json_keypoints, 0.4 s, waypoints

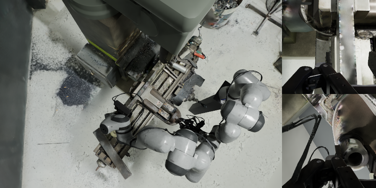R 200 132 16, 100 1 0, -1 67 -74, 34. L 581 309 89, 0 -57 -82, -100 -1 0, 53. Camera 414 355 1410, 11 -14 -98, -79 -61 0
{"right": {"points": [80.2, 130.6, 15.5, 200.4, 113.7, 35.6, 200.1, 149.9, -4.6]}, "left": {"points": [580.7, 377.4, 187.5, 544.5, 308.7, 89.0, 617.6, 309.1, 88.9]}}

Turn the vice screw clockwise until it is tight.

{"right": {"points": [81.0, 127.0, 15.7, 201.0, 117.7, 17.0, 200.9, 137.8, 13.8]}, "left": {"points": [580.5, 377.6, 186.6, 544.0, 308.4, 88.4, 617.9, 309.5, 88.0]}}
